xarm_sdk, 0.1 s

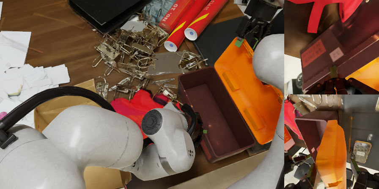R 525 -576 268, -34 43 -84, 0 -89 -45, 77. L 302 -328 142, 0 -61 -79, 87 -40 31, 0. Camera 73 -13 1049, 44 -15 -89, -33 -94 0
right.set_servo_cartesian([525.0, -576.0, 268.1, -151.5, 17.8, 9.3])
right.set_gripper_position(746)
left.set_servo_cartesian([301.8, -328.3, 141.8, 158.8, 32.1, 53.8])
left.set_gripper_position(1)

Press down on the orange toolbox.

right.set_servo_cartesian([537.3, -592.8, 301.0, -151.5, 17.9, 9.2])
right.set_gripper_position(751)
left.set_servo_cartesian([302.7, -323.4, 153.8, 158.8, 32.3, 53.7])
